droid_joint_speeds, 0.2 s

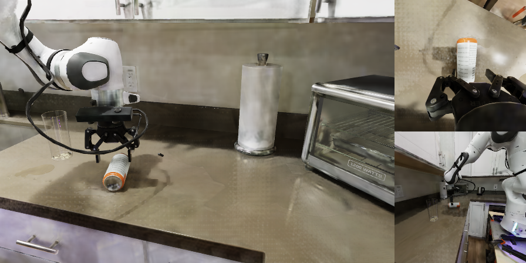R joints 26 16 -28 -123 7 132 -35, 542 -25 47, -11 -6 -99, -49 87 0, 88. Camera -1 -548 426, 84 39 -37, 42 -91 0

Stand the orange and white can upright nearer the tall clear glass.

[-0.02, 0.05, 0.03, -0.02, 0.03, 0.06, -0.02, 0.00]
